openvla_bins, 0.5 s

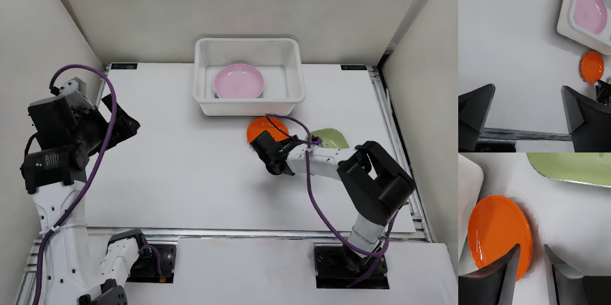R 185 -7 949, 44 -29 85, 45 89 7, 30. L -270 -55 683, 7 -44 89, 89 -38 -26, 87. Camera 877, 0 -46 -89

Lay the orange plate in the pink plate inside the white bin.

126 130 138 128 128 128 90 128 128 128 128 128 128 254
